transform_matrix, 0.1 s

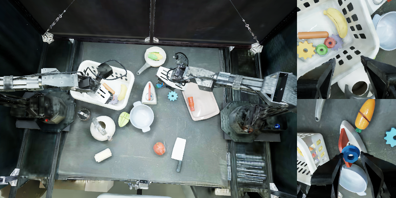R 140 -59 122, 15 39 -91, -29 -86 -42, 29. L 64 184 141, 9 -34 -94, -58 -78 23, 44. Camera -164 -11 962, 26 1 -97, 5 -100 0
right matrix: 0.945 -0.290 0.151 0.140 -0.326 -0.861 0.391 -0.059 0.017 -0.419 -0.908 0.122; gripper: 0.029
left matrix: 0.810 -0.580 0.086 0.064 -0.522 -0.781 -0.343 0.184 0.266 0.234 -0.935 0.141; gripper: 0.044

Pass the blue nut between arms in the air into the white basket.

right matrix: 0.958 -0.238 0.162 0.124 -0.287 -0.827 0.483 -0.048 0.019 -0.509 -0.861 0.130; gripper: 0.019
left matrix: 0.732 -0.676 0.090 0.054 -0.576 -0.683 -0.449 0.171 0.365 0.276 -0.889 0.151; gripper: 0.045
